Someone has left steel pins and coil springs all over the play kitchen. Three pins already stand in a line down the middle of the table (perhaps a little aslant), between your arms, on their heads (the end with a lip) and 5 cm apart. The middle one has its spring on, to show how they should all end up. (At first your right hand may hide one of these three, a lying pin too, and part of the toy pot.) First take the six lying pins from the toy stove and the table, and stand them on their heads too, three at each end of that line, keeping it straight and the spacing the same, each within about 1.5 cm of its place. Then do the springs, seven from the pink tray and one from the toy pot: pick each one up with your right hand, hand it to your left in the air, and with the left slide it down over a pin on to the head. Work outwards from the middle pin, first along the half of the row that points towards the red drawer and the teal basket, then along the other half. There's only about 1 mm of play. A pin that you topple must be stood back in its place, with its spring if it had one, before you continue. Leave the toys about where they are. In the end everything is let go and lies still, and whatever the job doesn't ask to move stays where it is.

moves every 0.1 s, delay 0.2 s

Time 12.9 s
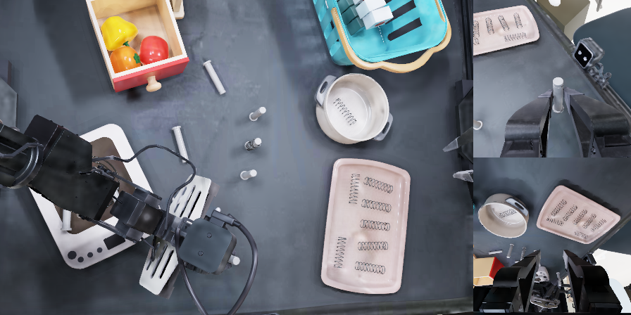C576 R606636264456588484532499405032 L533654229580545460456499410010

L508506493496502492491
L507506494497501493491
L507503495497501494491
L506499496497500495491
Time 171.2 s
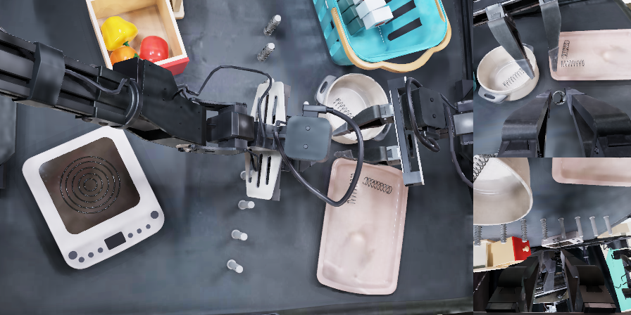C576 R570652271420559489499481402024 L560650267584554494490505401013

R509498495484511493500 L476485486499503519490
R509500492485510491500 L479488483499502516490
R509501489485510491500 L482491484500502513490
R508501487485510491500 L489496489501502508490
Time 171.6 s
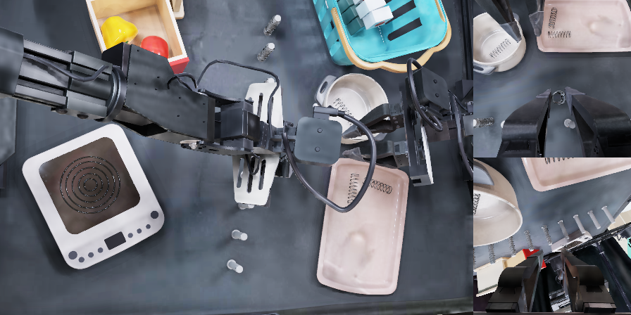C576 R574652271425565490480463409024 L551649264568573491487500401013

R507502487485511490500 L495500492501502505490
R507502487485511490500 L501497495
R508503486485512489500 L503496496
R508503486486513489500 L505495496
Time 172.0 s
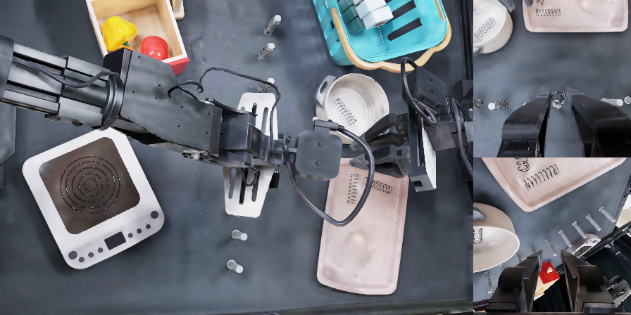C576 R578654267433573488462452421024 L547650261560579491485500401013

R508503486487513489500 L504495497
R509504487489512488500 L504496497
R508505487490512488500 L504496497
R509506487490513487500 L503498497
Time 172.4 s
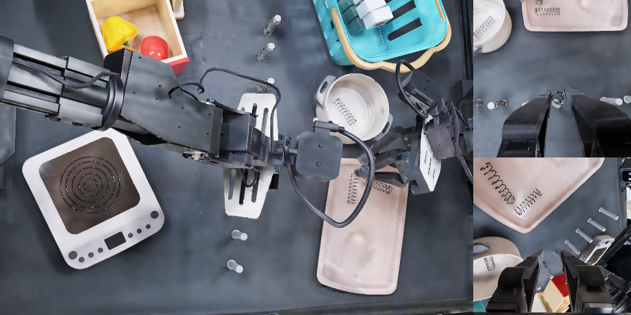C576 R582656263442580486441447439024 L547650261560579491485500401013

R508505487491513487500 L502498498
R509505488492514487500 L502499499
R509506487493514487500
R509506487494514487505
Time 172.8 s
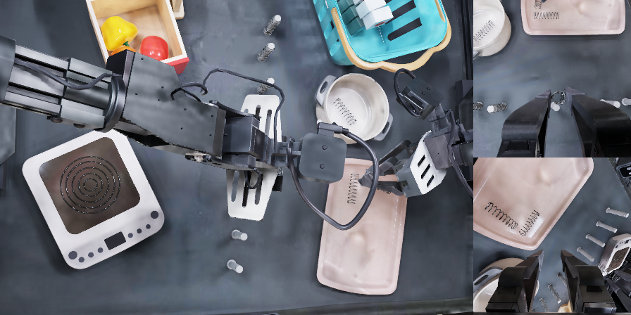C576 R585658259453587486423452458024 L548649260561579490485499401013

R508506488495514487505
R507507490496515487500
R506506492497516487500
R504504495499509491500
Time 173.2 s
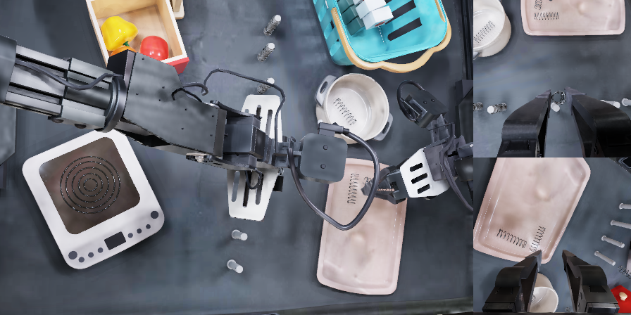C576 R589661255466593487409464479029 L548649260561579490485499401013

R502504498500510492500
R501506498499514490500
R500505498500509493500
R500505499500510493500
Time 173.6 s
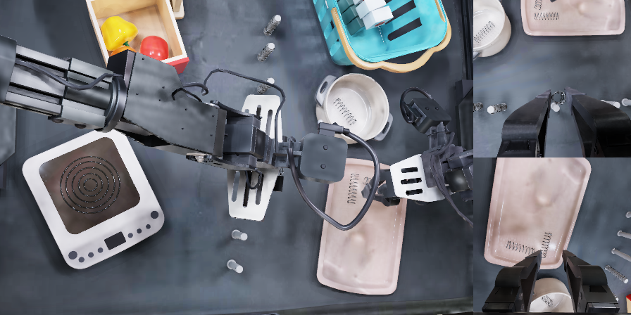C576 R590663254476596490403475496029 L548649260561579490485499401013

R500505500500513491500
R500506499500513491500
R501505500501511492500
R500503500501507495500
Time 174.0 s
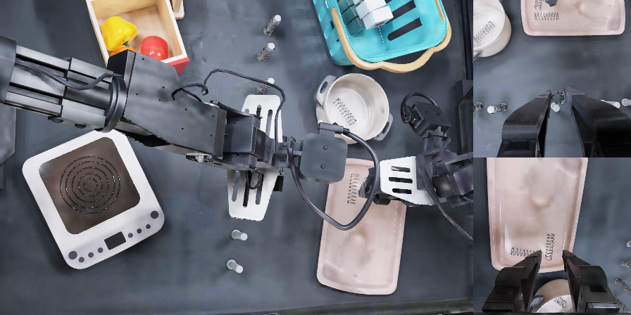C576 R590665254484598493402485510029 L548649260561579490485499401013

R500501500501502498500
hold
hold
hold
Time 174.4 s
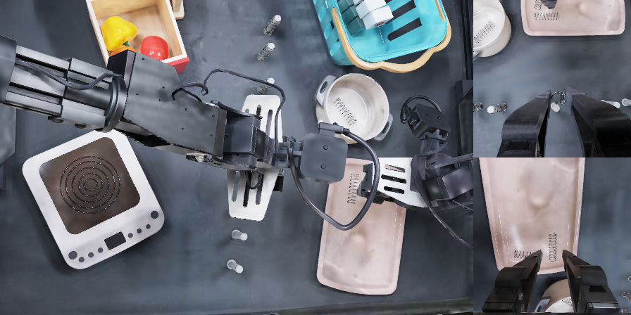C576 R590666254488599494402489516029 L548649260561579490485499401013

hold
R497504499502500496500 L496501501
R494510498503501492500 L493502502
R494513497503502490500 L489505502
R496513498504502490500 L486505503
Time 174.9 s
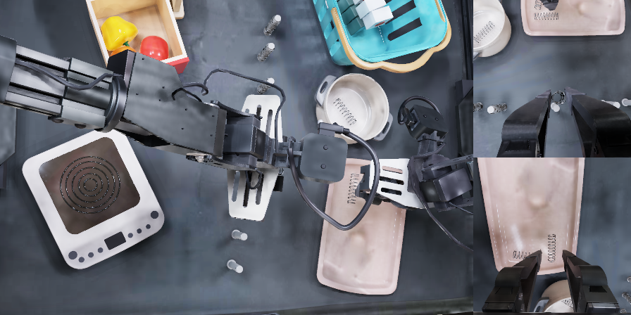C576 R589667253491600496402492516029 L548649260561579490485499401013

R498508499502501493500 L489503503
R500507500501500497500 L491505502
R499507499 L493504502
R500508500 L493506502
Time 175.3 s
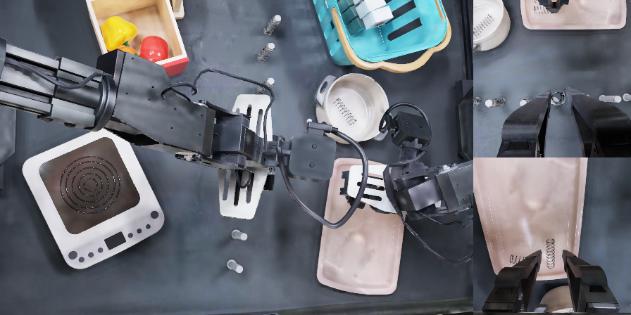C576 R588671253500600500402500517029 L545651261561579490485499401013

R501508500 L494506502
R502509500 L495507502
R504508501 L496506502
R504507502 L495508502
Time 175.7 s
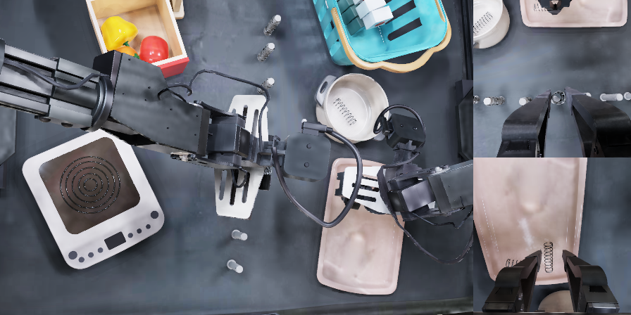C576 R587674252499600499402500518029 L545652261562578490485499401013

R505506501 L495508502
R505505502 L495508502
R505504502 L495508502
R505502502 L495507501
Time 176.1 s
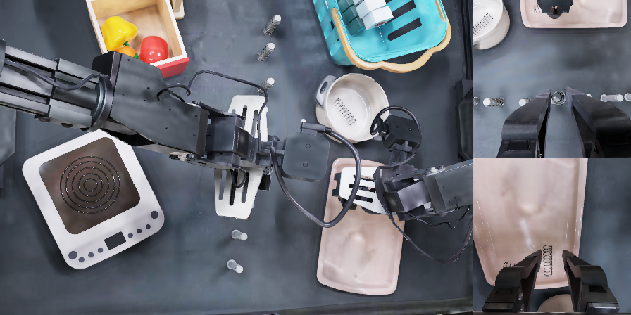C576 R587675252499600499402499518029 L545652261562578490485499401013

R506502502 L494507502
R505501501 L494507502
R505502502 L497503501
R503501502 L498502501
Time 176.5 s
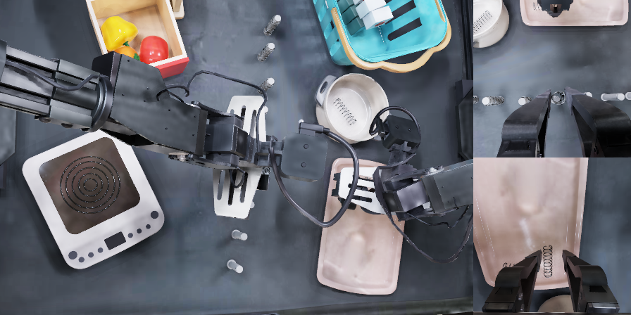C576 R587676252500600499402500518029 L544653261561578490485499401013

R502500501 L498502500
hold
hold
hold
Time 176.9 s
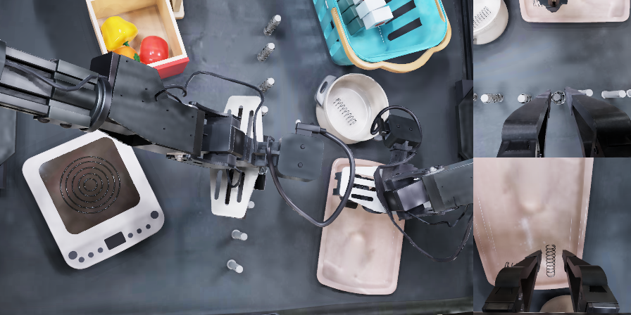C576 R588676253501600500402501518029 L543654261561579490485499401013

hold
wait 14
R500501500500500500471 L500502500
R499500499500500500471 L499506500500500501490
R500501500500500500484 L499506501
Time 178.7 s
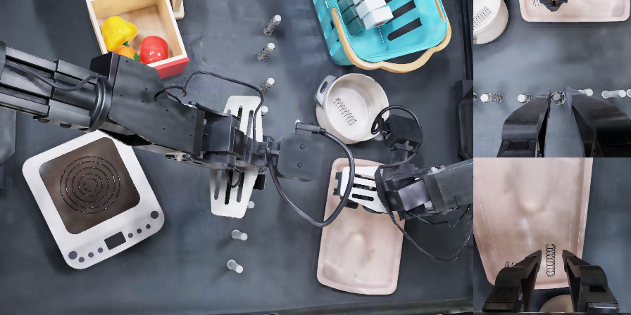C576 R588676253500600500402500518016 L543654261561579490485499401013

R499500500500500500486 L500505501
R500500500500500500486 L499506501500500502490
R501500500500500500486 L498506500
L499503501
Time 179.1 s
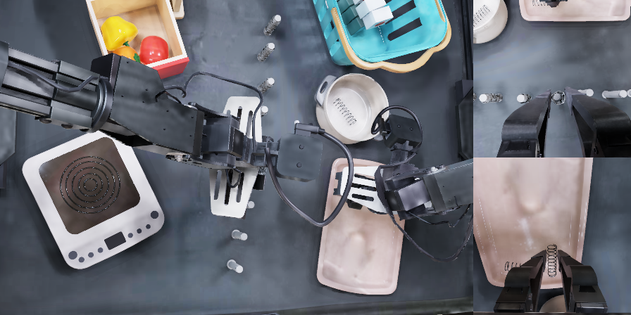C576 R588676253500600500402500518014 L543655261561579490485499401013

L499503501
L500502501
hold
hold
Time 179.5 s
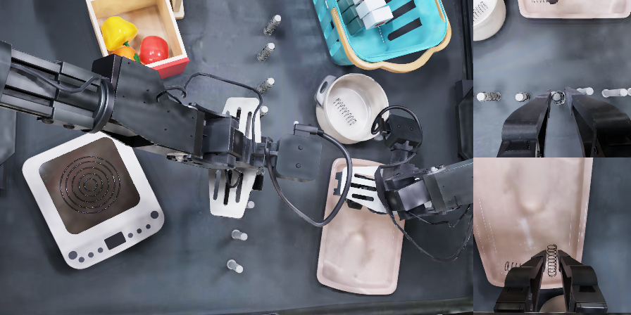C576 R588676253500600500402500518014 L543656261560579490485499401013

hold
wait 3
R499498500499496502490 L501503500
R499496500499492504490 L501507501
R499494500498487507490 L501513501
